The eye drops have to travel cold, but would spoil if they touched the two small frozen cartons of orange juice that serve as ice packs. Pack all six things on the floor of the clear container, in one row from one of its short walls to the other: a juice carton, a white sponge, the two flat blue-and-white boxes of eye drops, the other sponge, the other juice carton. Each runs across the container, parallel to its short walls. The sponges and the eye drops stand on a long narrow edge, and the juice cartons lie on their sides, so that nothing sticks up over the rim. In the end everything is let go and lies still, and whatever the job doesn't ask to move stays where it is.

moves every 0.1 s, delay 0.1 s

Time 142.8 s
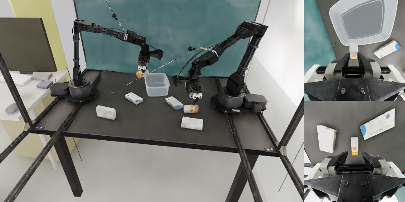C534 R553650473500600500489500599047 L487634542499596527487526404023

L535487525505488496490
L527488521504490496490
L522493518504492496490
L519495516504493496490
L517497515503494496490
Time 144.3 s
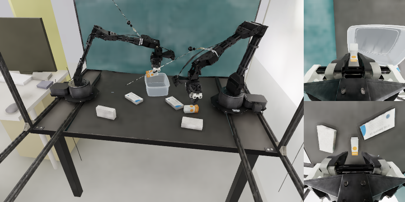C534 R553650473500600500489500599047 L502640554493594533508533406023

L505486506502499496490
L504486505502499497490
L503488505501499497490
L502490504
L501492502
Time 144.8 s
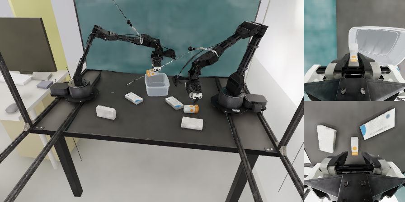C534 R553650473500600500489500599047 L503639555494594533509534406023

L501493501
L501494500
L500496499
L500498499
hold
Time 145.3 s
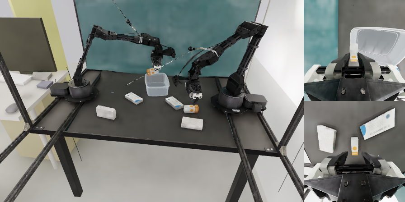C534 R553650473500600500489500599047 L503637555495594534510534406023

hold
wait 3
R501515502 L499501500500500503490
R502529504501501499500 L499501501500501506490
R505535504 L498515501500501506490
R506533504 L495534500499501505490
